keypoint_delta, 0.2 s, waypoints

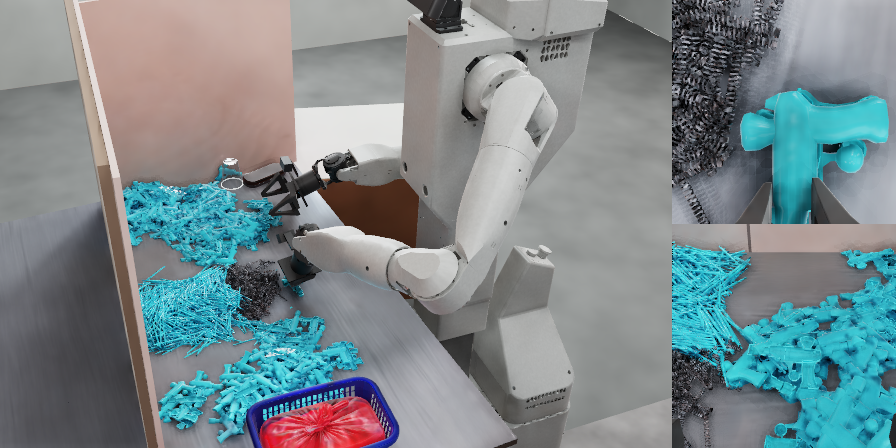R -181 1159 1795, -89 35 -29, -32 -2 95, 89. L -106 1266 1586, -23 90 38, 86 0 51, 17. Camera 1298, 0 56 83, 100 0 0

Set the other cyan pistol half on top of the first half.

R500498500 L501502499498500499506500505
